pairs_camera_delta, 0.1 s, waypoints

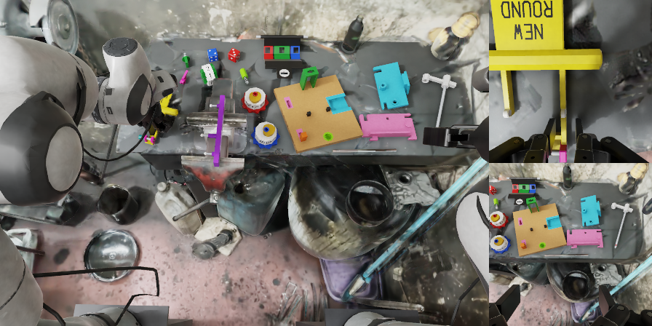R 356 -48 588, 2 -12 99, 100 0 -2, 88. L -261 -93 1022, -1 42 91, 97 23 -9, 26. Camera 922, 1 -39 -92

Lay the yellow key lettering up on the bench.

L: position x=+0 y=-5 z=+3 rotation rx=+1.8 ry=+0.2 rz=-0.2 grip=-1
